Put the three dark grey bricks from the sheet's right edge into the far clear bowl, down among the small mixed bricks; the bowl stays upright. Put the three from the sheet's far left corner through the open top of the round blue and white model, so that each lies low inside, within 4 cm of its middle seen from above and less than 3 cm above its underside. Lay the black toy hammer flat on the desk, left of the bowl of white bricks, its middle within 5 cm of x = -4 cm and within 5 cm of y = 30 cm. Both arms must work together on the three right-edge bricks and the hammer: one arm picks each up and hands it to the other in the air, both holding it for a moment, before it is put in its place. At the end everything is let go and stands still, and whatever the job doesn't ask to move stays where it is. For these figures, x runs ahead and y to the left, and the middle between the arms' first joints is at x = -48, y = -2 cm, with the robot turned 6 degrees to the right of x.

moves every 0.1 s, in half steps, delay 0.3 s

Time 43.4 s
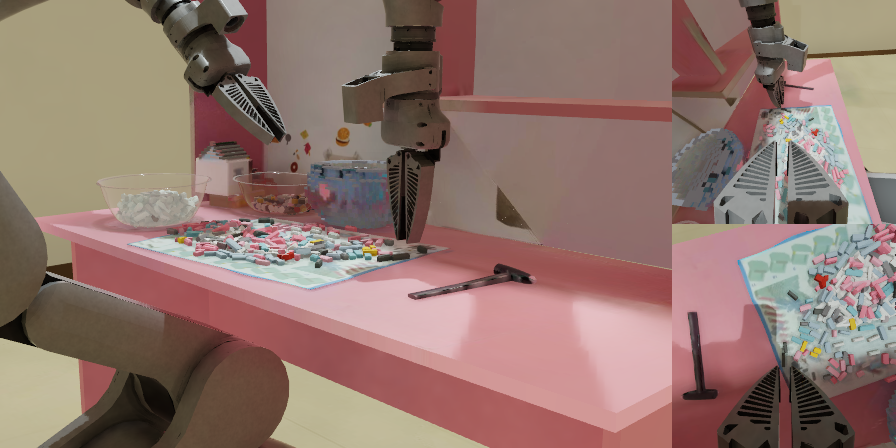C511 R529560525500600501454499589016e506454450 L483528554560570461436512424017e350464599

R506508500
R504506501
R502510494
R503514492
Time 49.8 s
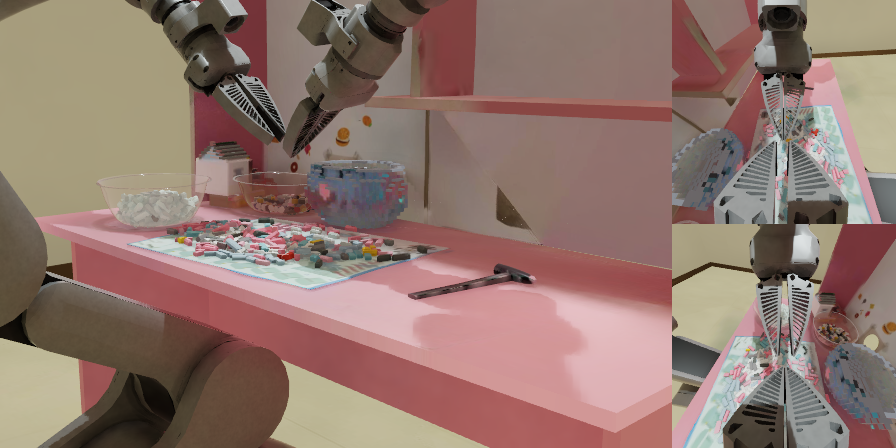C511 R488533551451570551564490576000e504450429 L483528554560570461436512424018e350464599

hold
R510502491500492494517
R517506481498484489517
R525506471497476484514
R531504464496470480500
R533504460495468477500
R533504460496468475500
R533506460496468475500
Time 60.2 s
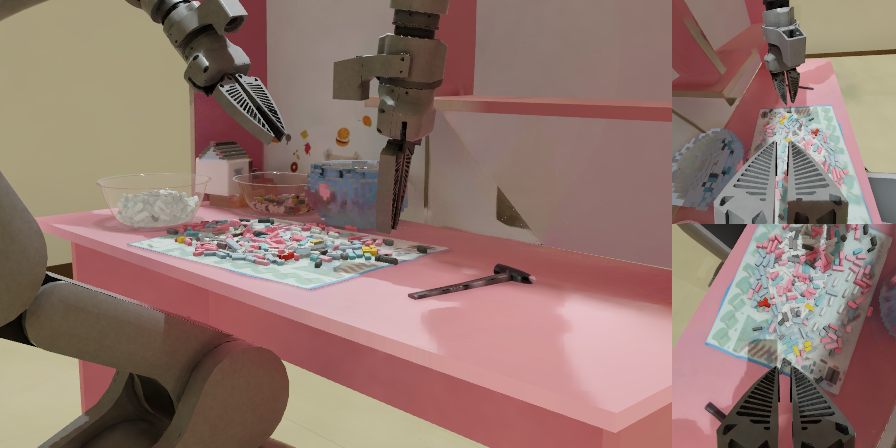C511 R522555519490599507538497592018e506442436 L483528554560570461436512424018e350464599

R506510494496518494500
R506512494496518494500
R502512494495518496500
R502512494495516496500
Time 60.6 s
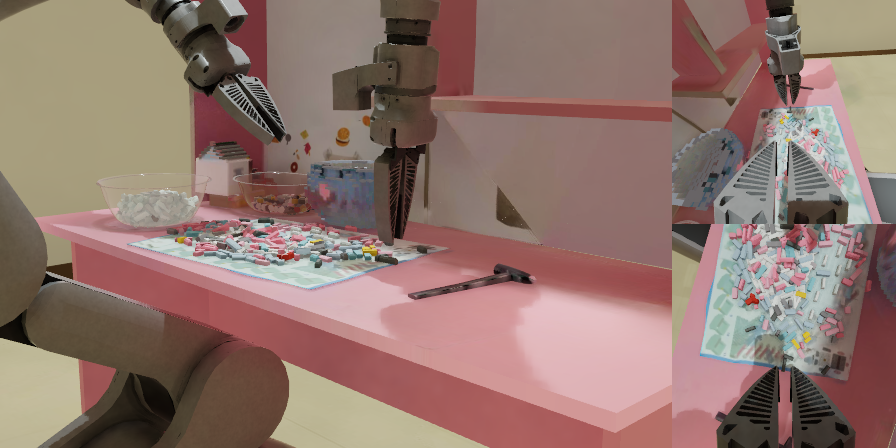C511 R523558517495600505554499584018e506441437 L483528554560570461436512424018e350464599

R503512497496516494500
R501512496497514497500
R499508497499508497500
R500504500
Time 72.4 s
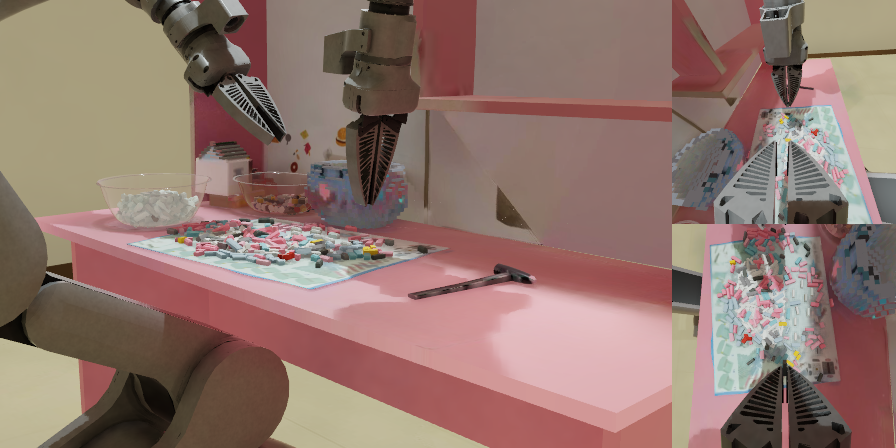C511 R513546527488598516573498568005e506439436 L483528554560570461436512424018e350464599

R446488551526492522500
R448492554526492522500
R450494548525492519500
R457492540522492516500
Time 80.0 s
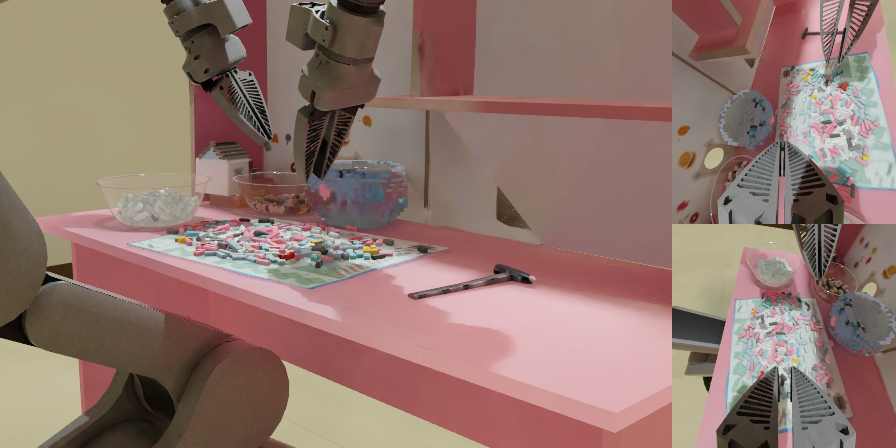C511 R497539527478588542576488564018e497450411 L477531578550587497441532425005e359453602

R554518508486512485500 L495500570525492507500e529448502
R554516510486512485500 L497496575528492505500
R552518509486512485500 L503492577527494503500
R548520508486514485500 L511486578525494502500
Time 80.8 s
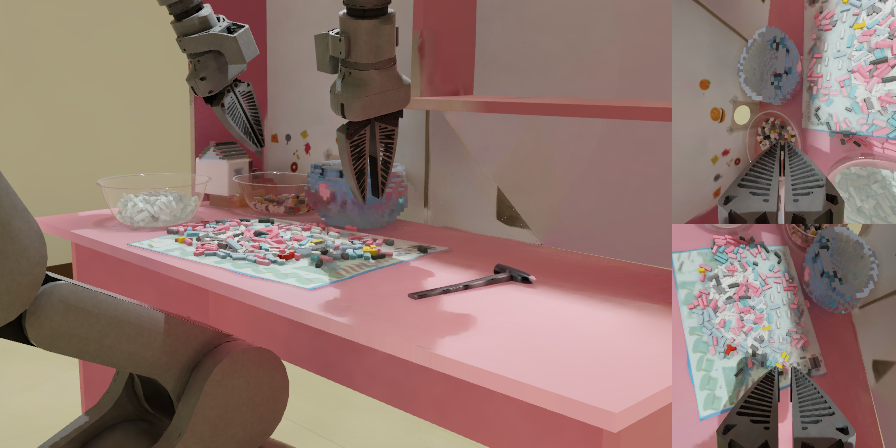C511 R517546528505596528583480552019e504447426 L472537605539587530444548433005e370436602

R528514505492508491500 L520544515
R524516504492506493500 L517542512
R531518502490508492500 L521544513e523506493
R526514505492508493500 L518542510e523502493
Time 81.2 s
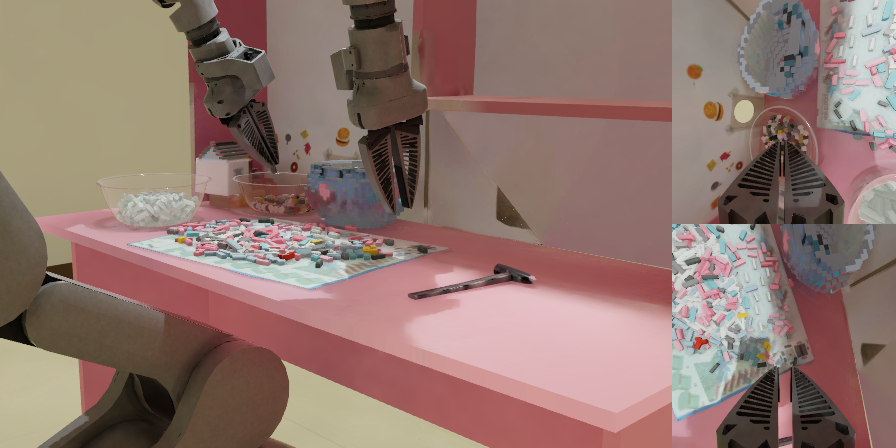C511 R527550529517597519585476547019e506447438 L477545612539586533445550434005e375437601

R513520505495504496500 L521518507
R509526503 L517512506
R508526503 L511514504
R510522501499502497500 L508514503
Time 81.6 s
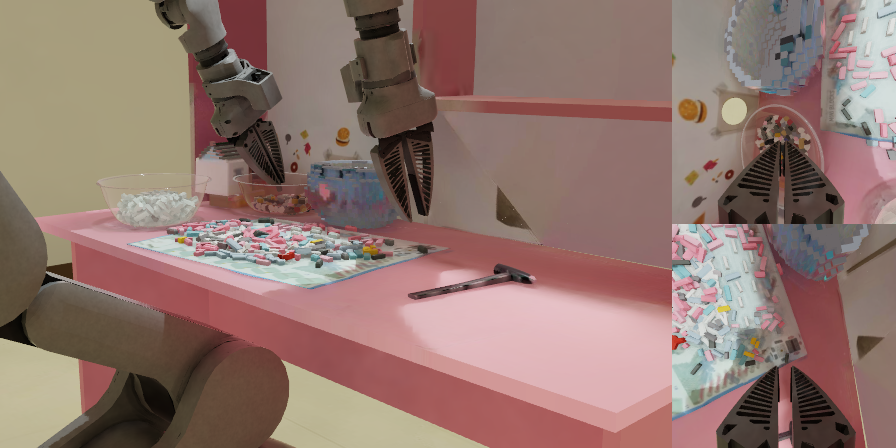C511 R532553530522597513586474544019e507449444 L480553615538586533444550434005e379439600

R506520500 L506514500
R503512499e501488509 L505510498
R502506501e502484507 L503508497
R508500507 L504508499e508492496
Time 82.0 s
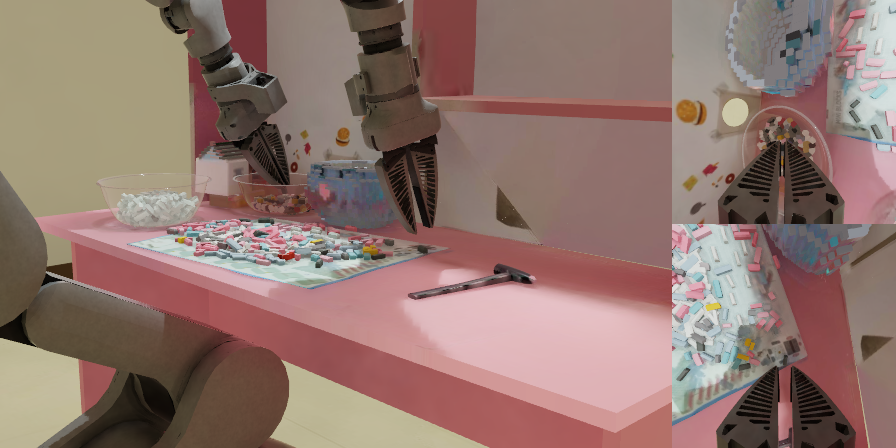C511 R534557530523597512586474544019e507451446 L482555617539586533445550434005e380440600

R506504506 L504510499e510490497
R502510501 L511498499
R501512498 L511500499
R499510497 L506504500
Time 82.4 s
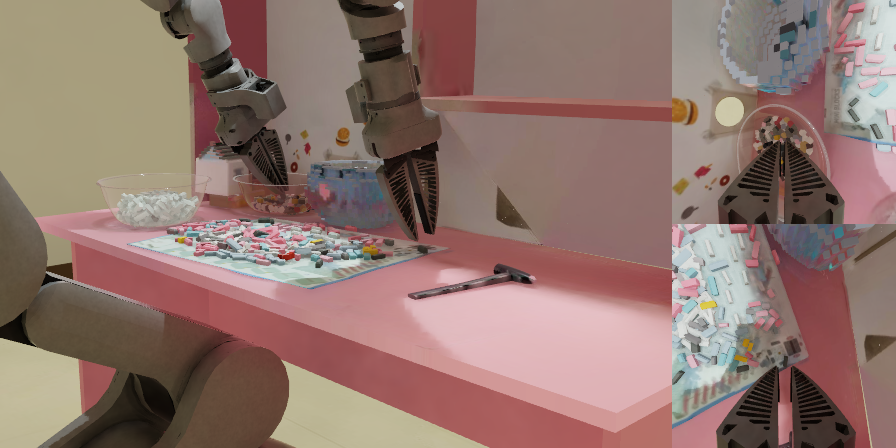C511 R534559531523596512586474543019e507450448 L481557617538586533444550434005e381440600

R501506498 L504502499
R501504498e501488503 L503502497
R499504496e501488503 L503502497
R503494503 L503502497
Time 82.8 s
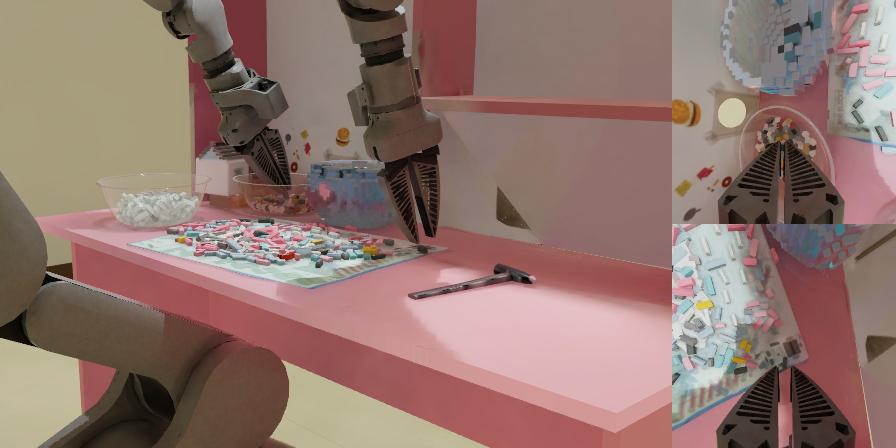C511 R535560531523596512586474543019e507451448 L482557617539586533444550434005e382439600

R501494503 L503502497
R501496503
R501496503
hold
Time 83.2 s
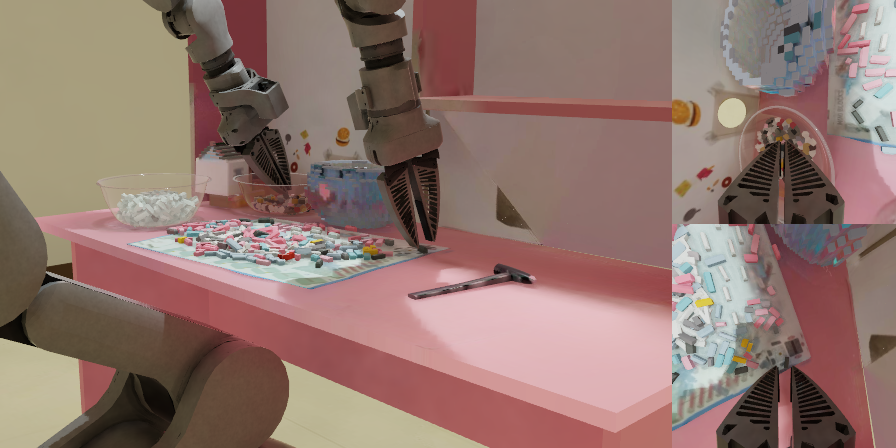C511 R534561530523597511586474543019e507450448 L482557617539586533444550434005e382439600

hold
hold
hold
hold
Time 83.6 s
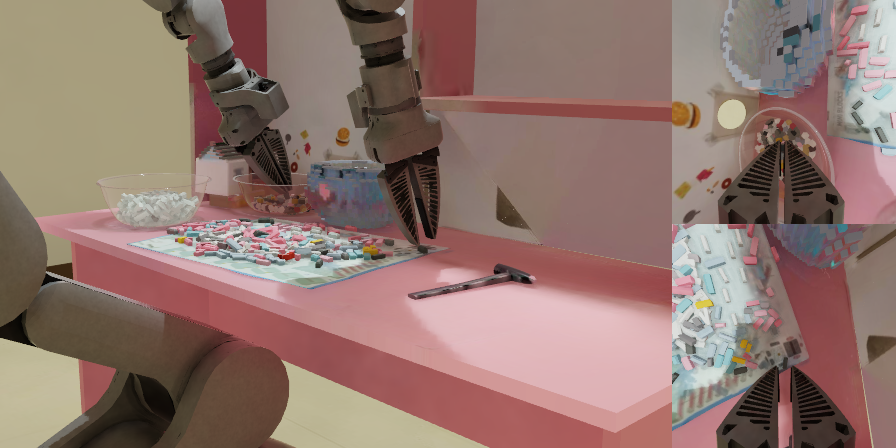C511 R535561531523597512586474543019e507449449 L482557617539586533444550434005e382439599

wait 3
R504510499500498500500 L500500500500500500515
R508522501 L500500500500500500515
R509522503 L498496499500500500510
R504522501 L497492497
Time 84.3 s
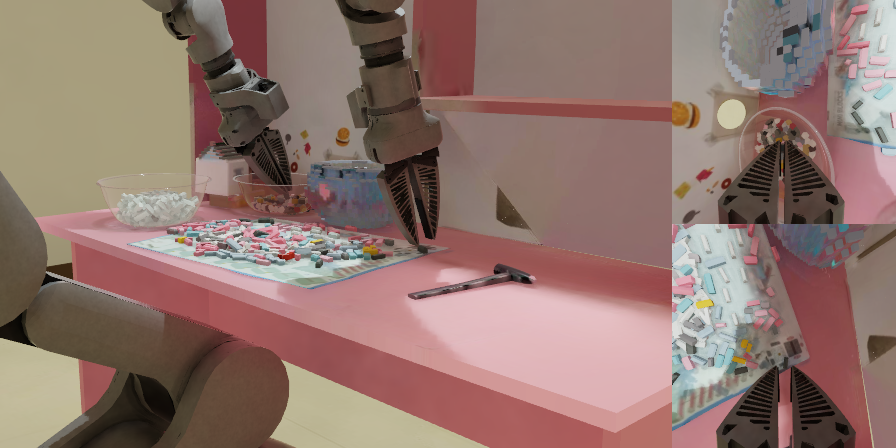C511 R535561531523597512586474543019e507450449 L482557617539586533444550434007e382439599

R500516500500498500496 L494484494
R499512497 L489474496
R501508498500498500490 L487468495
R501506498500498500492 L487466495e489468501
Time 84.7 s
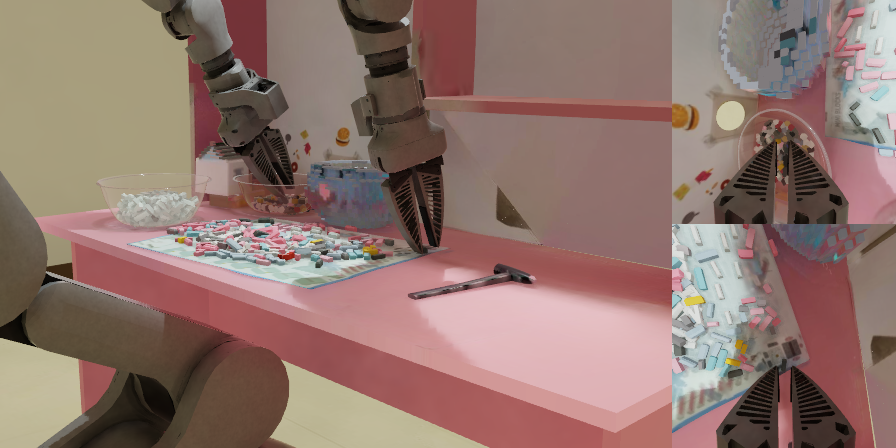C511 R536564531523597512586474544018e506451449 L482556616539586532444550434018e381439600

R501506498 L487460494e489464501
R501506498 L492452493
R499506497e500494506 L488452492
R499506497e500492506 L484454490
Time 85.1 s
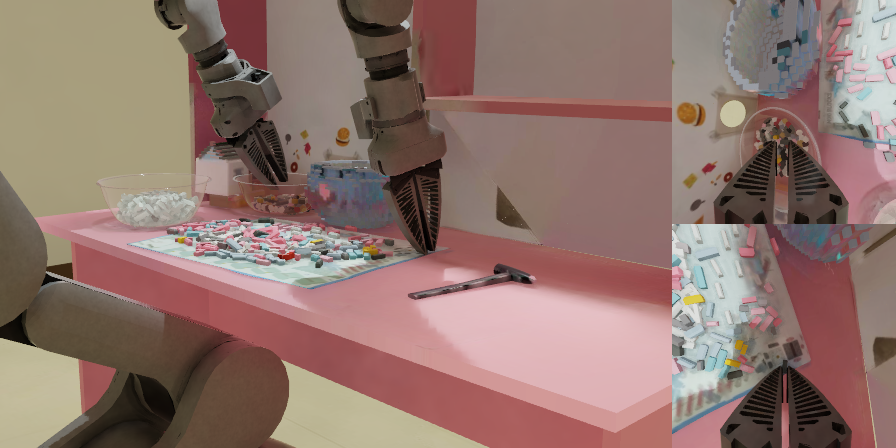C511 R536565531523596513586474544006e506451449 L480552613539586532444550434018e379435600

L484454490
R499502497 L486458491
R497502497 L491468495e495464496
R497498497 L492474497e498462493
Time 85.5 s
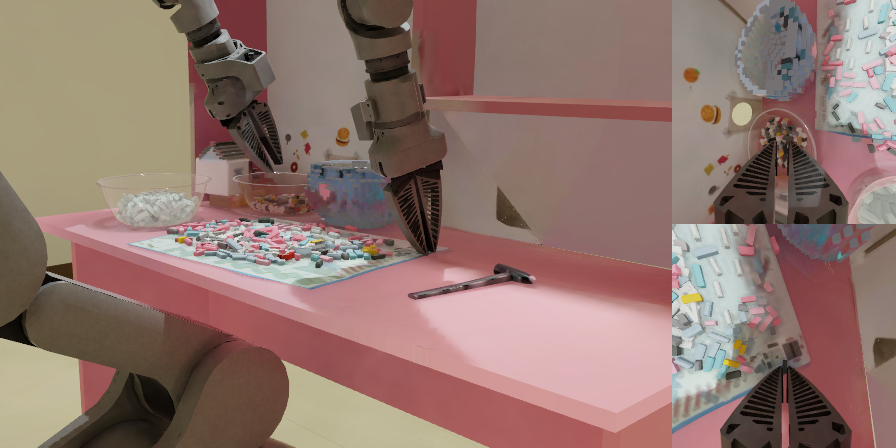C511 R536565531523596513585473545006e507450449 L477544611539586532444550434018e377430600

R497496497 L501466496
R497494497 L500470494
R497494497 L495480496
R497494497 L494484500
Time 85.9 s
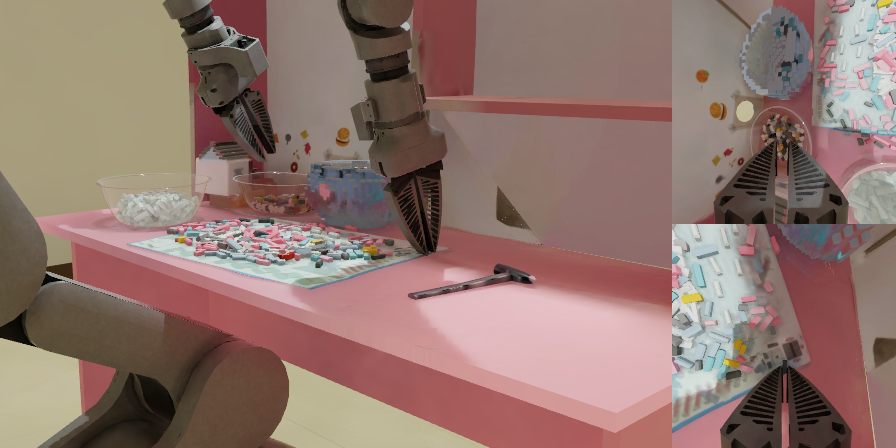C511 R536565531523596513585473545006e507450449 L475539609539586533444550434018e375425600

R499496497 L496488501e503470492
R499488497 L494484498e503464491
R497482497 L505468498
R497486497 L505478498
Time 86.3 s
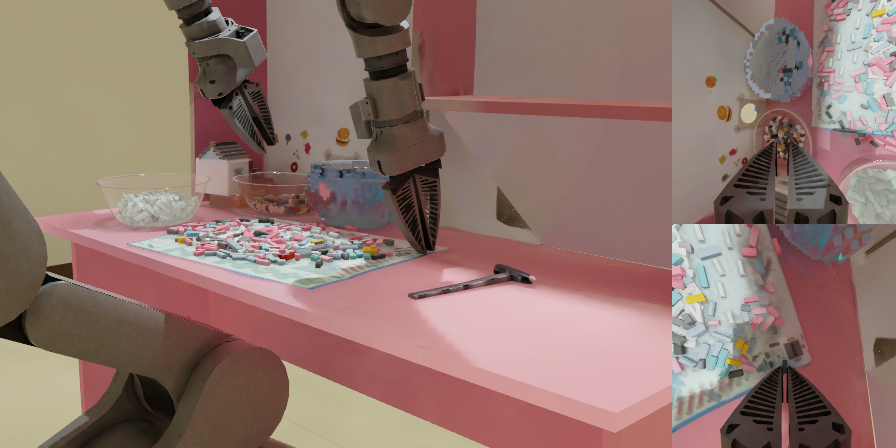C511 R536565531523596513585474545006e507449449 L474537608538586532444550434018e375423599

R498494499 L499492497
L497494501
L497494501
L497496501
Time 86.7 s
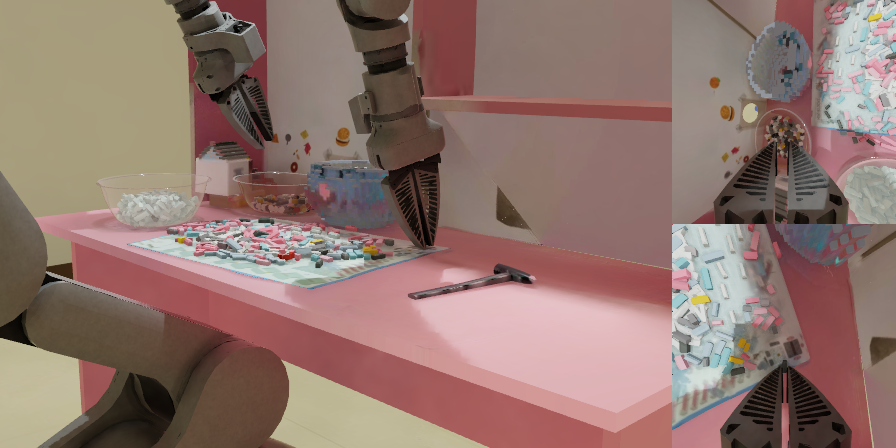C511 R535563531523596513585474545006e507448448 L474534607539586532444550434018e375419598

L497496501
hold
hold
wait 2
R498492499500500500494 L501498490496502499500
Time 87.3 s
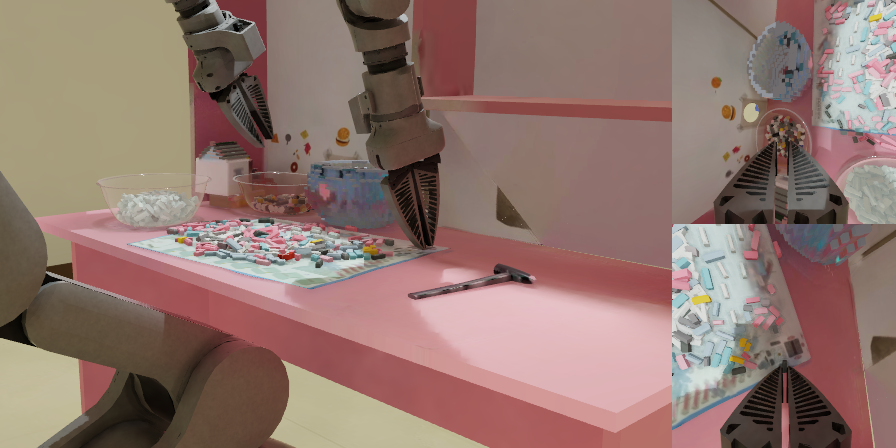C511 R535563530523597512586474545006e507448448 L474534608539586533444550434018e374419598

R495486496500500500494 L503498480492504497500
R490472492500500500495 L508494465485506495500
R486462491 L508492452479506493500
R479456495503498503495 L510488446478506490500
R472454501506494506495 L511488444478506490500e465494503
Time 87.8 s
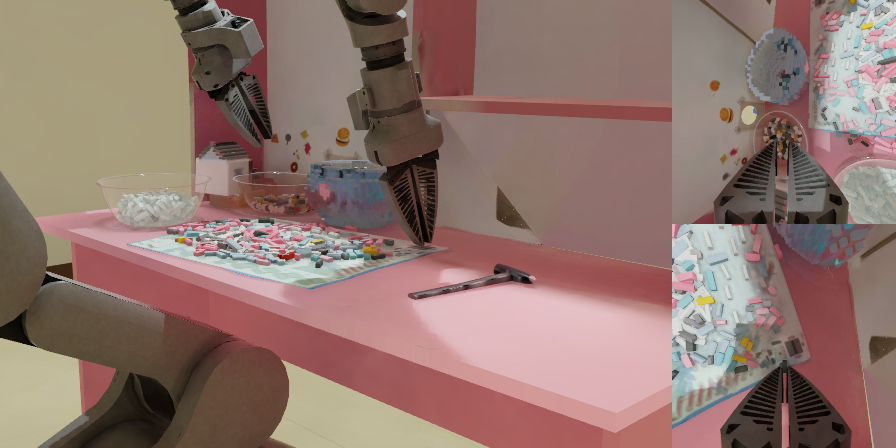C511 R534561530523597512586474545006e507447448 L474533604540587528444548433018e372418599

R460458512513490513495 L511486444478508490500e465496503
R451466519518484517495 L511486444478508490500
R448468522521482520495 L510488446478506490500
R444468523520482522495 L509490444475506492500
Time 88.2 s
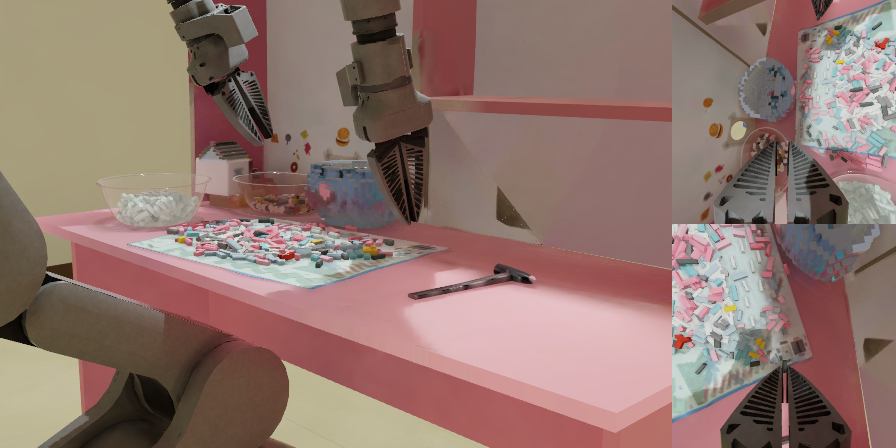C511 R528553529519597515585477546006e507443443 L475532594545588513443540428018e366418599

R443468525520480522495 L507492441475508492500
R442470527520480522495 L507492441475508492500
R443476529522482522495 L509492444475506492500
R447482532522482522495 L509492444475506492500
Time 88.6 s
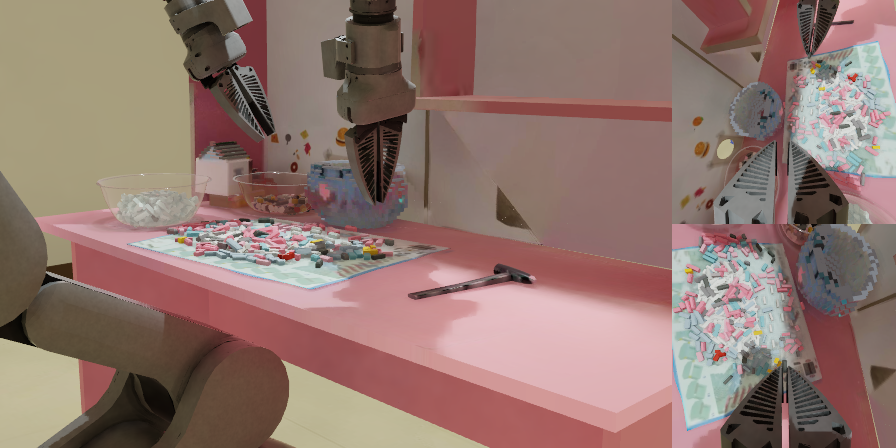C511 R517547533501596529582483554006e506442432 L477529583551586497441532426018e360419600

R444490534520480522495 L507492443475506492500
R443492537520480522495 L507492443477506492500
R447492537518482521495 L506492445477506492500
R452494530516484520495e498536506 L506494451479506493500e488532504
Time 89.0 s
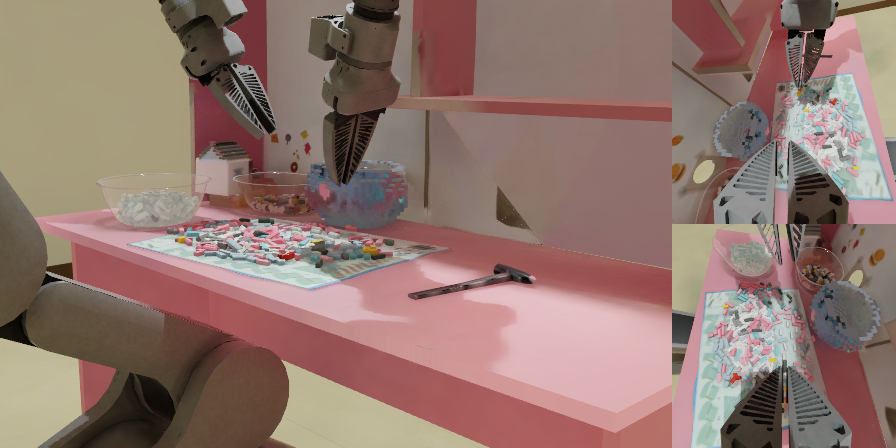C511 R504542540482589541577487563005e504444426 L478527571555581480439523424018e356422601

R461494522512488515495e500532506 L505496466485504495500e490528505
R469500510508490513495 L502512471488502498500
R476496509509490511495 L507512475491502497500
R479490512509490510495 L510510476492502497500
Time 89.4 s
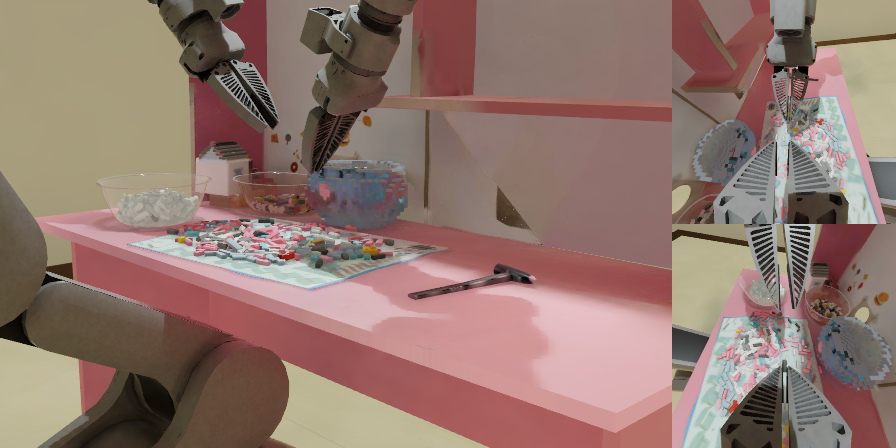C511 R495538548465580549570488570005e504449426 L480524561558574467437515424018e353426602

R480492510508492509495 L509508480494502498500
R485494507506496506495 L508506484
R490498505502496505495 L508506488
R492496504 L510508491
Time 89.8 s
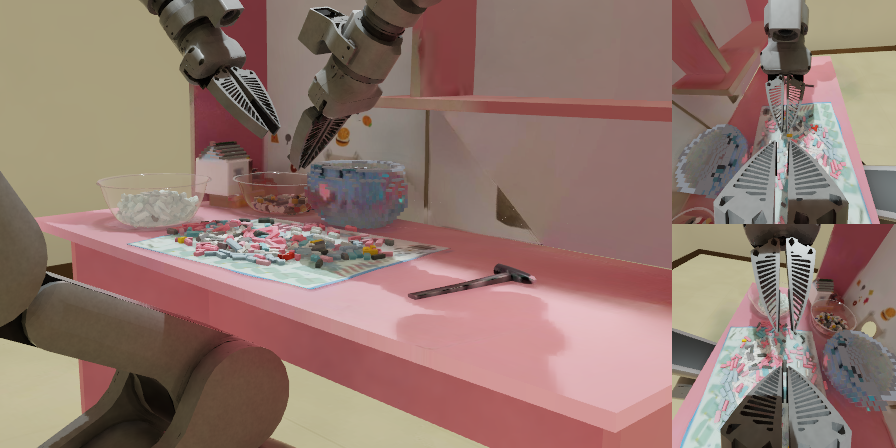C511 R491537550456575550567489574005e504452427 L480526557559572462436512424018e354429602

R492496504503498503495 L509508492
R492496504505498504495 L509508492
R495496502 L509508492
R496498501501498503495 L506508494498500499500
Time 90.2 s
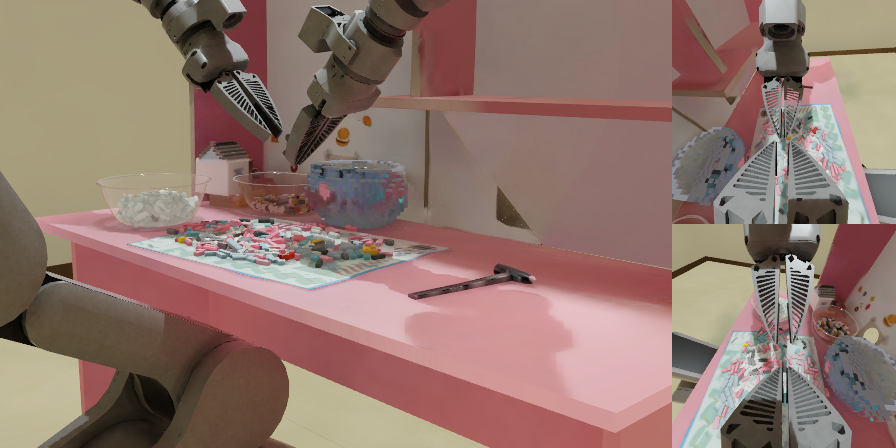C511 R489536551453572551565490575005e504453428 L482527555559571461436511424018e356430602

R496498501 L504504495
L503502497
hold
hold
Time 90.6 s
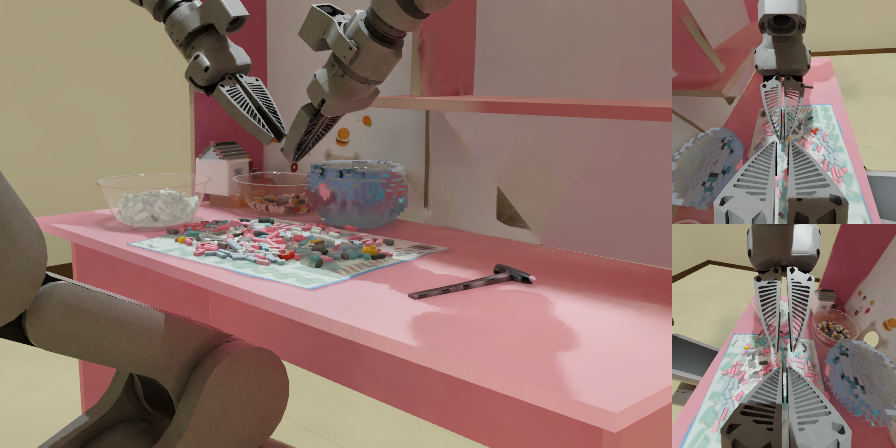C511 R488535551452571551565490575005e504453428 L483528554559571461436511424018e357430602

hold
hold
hold
hold
hold
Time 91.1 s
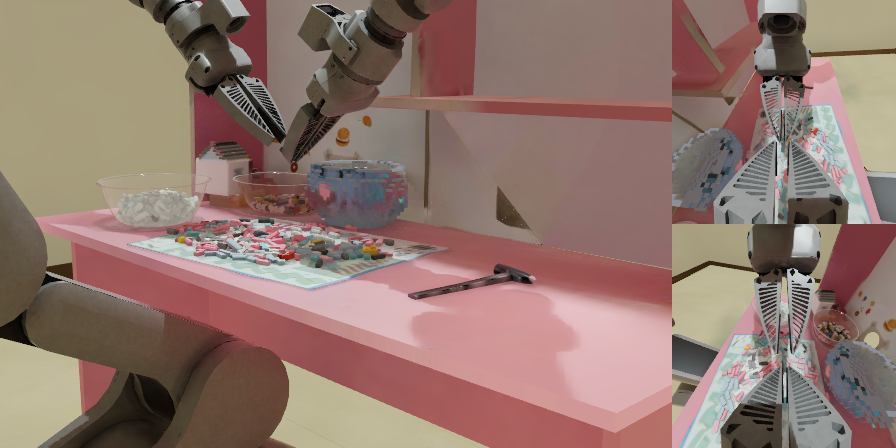C511 R488535551451571551565490576005e504453428 L483528554559571461436511424018e357431602

L503506497
L508512494498502499500
L509514492
L504512495
L501510496
L505510498
L505510498
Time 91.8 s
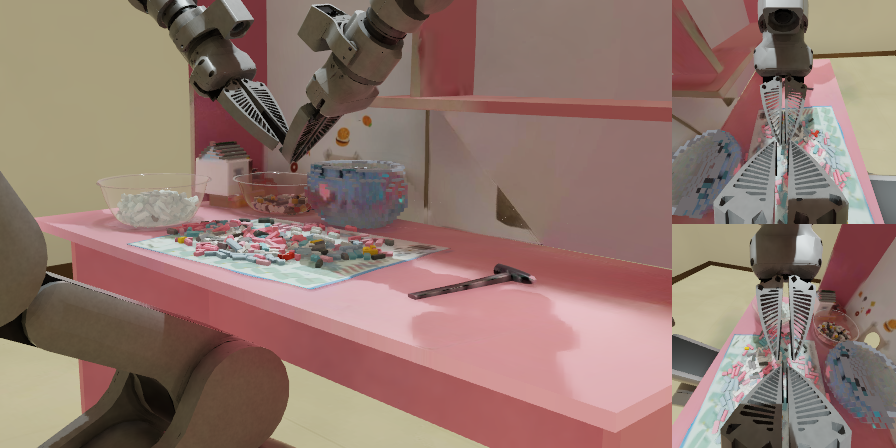C511 R488535551451571551565490576005e504453428 L485530553559570459436510424018e359432603

L503508497
L501508498501500498495
L501506498501500498495
L498506499502500501494
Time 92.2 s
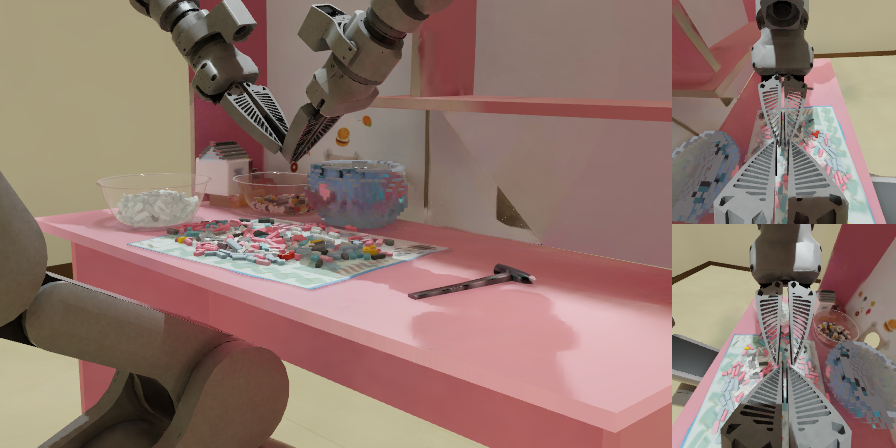C511 R488535551451571551565490576005e504453428 L486531552559570459435510424018e361432603

L498504499502500501495
L497504501
L497502501
L497504501
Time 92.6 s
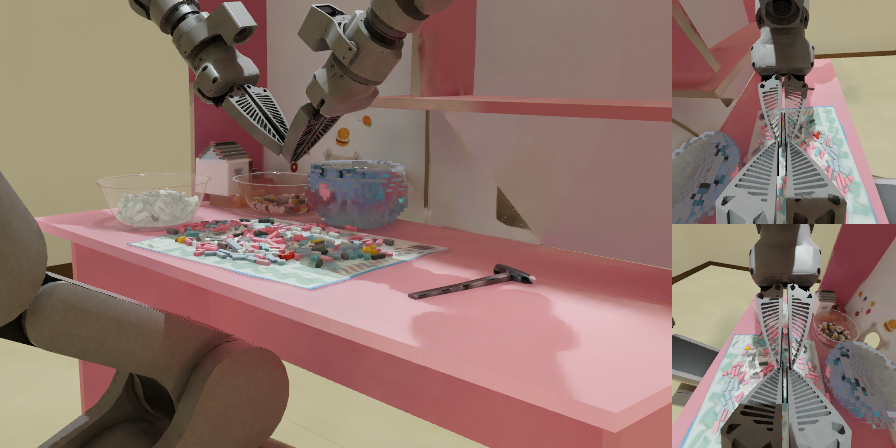C511 R488535551451571551565490576005e504453428 L486531552559570460436511424009e361433603

L497504501
L497502501
hold
L499502502499500502495
L499502502499500502495
L499502504500500500495
L499500504500500500507
hold
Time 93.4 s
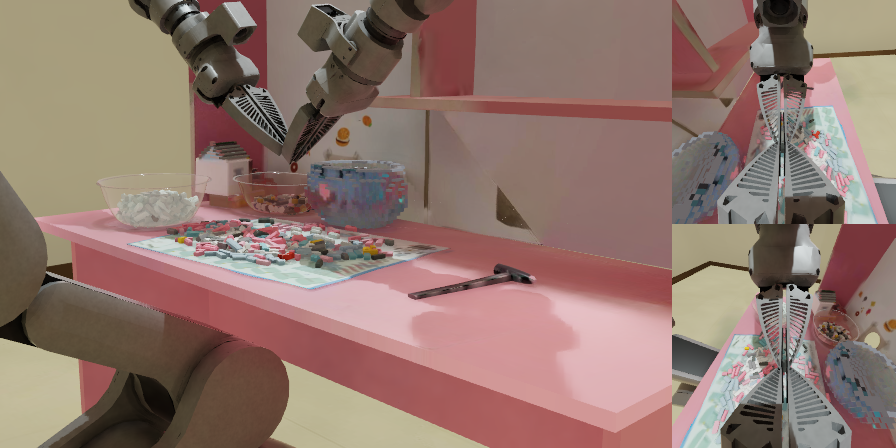C511 R488535551451571551565490576005e504453428 L486532552559570460435511424006e361433603

hold
hold
R502500501500500500515
R502500501500500500515
